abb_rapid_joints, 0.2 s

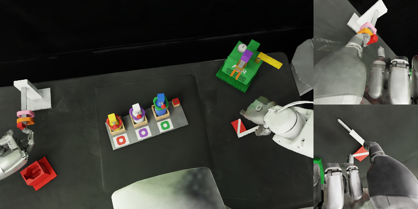R joints 139 -61 -81 109 -104 1 -12, 368 -359 59, -7 -28 -96, -98 -17 12, 39, tips -54 -71 200, -51 -118 200, -27 -76 100, -7 -79 93, 14 -82 84. L joints 106 -88 -36 89 133 -41 -35, 456 407 168, 96 -5 -27, -4 -100 4, 31, tips -47 75 196, -45 114 196, -26 77 98, -6 78 94, 16 80 88. Camera 170 25 1028, 32 -6 -94, -18 -98 0
T_ROB_R: MoveAbsJ [139.0,-61.1,-81.2,108.9,-104.2,1.5,-11.5], vmax, fine, tool0;
T_ROB_R: g_MoveTo 38.6;
T_ROB_R: Set_thumb [-54.4,-70.8,200.4];
T_ROB_R: Set_index [-51.3,-117.9,199.7];
T_ROB_R: Set_middle [-27.4,-76.0,99.8];
T_ROB_R: Set_ring [-7.0,-78.7,92.6];
T_ROB_R: Set_little [13.8,-82.0,84.5];
T_ROB_L: MoveAbsJ [105.9,-88.0,-36.4,89.5,133.4,-41.3,-34.5], vmax, fine, tool0;
T_ROB_L: g_MoveTo 31.3;
T_ROB_L: Set_thumb [-47.3,74.7,195.7];
T_ROB_L: Set_index [-45.2,114.3,195.7];
T_ROB_L: Set_middle [-25.8,77.2,98.4];
T_ROB_L: Set_ring [-5.5,78.3,94.0];
T_ROB_L: Set_little [15.9,80.5,88.1];

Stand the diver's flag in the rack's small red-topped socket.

T_ROB_R: MoveAbsJ [138.8,-61.1,-82.3,110.5,-107.2,1.0,-15.3], vmax, fine, tool0;
T_ROB_R: g_MoveTo 36.5;
T_ROB_R: Set_thumb [-54.2,-71.4,200.3];
T_ROB_R: Set_index [-51.1,-117.6,199.7];
T_ROB_R: Set_little [13.9,-81.9,84.6];
T_ROB_L: g_MoveTo 32.9;
T_ROB_L: Set_thumb [-47.2,74.9,195.6];
T_ROB_L: Set_index [-45.1,114.0,195.6];
T_ROB_L: Set_middle [-25.8,77.2,98.5];
T_ROB_L: Set_little [15.9,80.4,88.2];
